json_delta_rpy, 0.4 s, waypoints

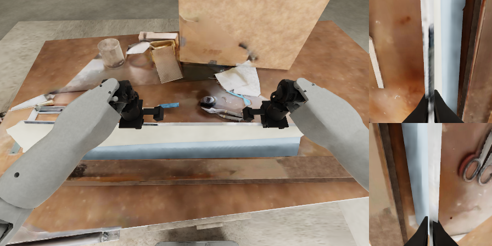R 538 -247 215, 11 -2 -99, 99 -1 11, 5. L 535 229 236, 16 -1 -99, -99 2 -16, 6. Base. Camera 164 57 793, 56 0 -83, -1 -100 -1

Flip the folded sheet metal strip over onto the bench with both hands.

{"right": {"position": {"x": 42.2, "y": 0.3, "z": -12.3}, "rotation": {"roll": 0.6, "pitch": 10.8, "yaw": 0.1}, "grip": 0.00}, "left": {"position": {"x": 46.8, "y": 0.7, "z": -15.8}, "rotation": {"roll": 0.1, "pitch": 11.1, "yaw": -0.4}, "grip": 0.00}}
